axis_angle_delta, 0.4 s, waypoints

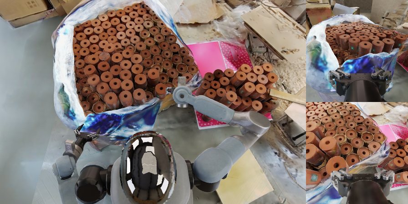R 510 -197 557, 50 -5 -86, -11 -99 0, 101. L 301 335 570, 79 -22 -58, -25 -97 2, 104. Camera 13 -11 1653, 36 -2 -93, -6 -100 0

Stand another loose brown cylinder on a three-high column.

right position: 0.3 9.6 -0.2; rotation: 0.05 0.01 1.00 3.4; gripper: 10.2
